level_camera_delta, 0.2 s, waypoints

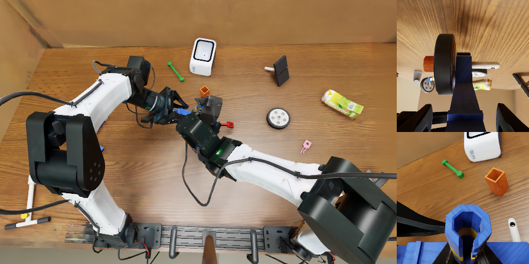R -36 603 312, -20 52 83, 91 42 -4, 20. L -74 615 318, 75 66 -5, 1 6 100, 49. Camera 748, -4 92 38, 100 5 0

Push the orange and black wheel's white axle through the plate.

R499501500499500500480 L500500501500500499459
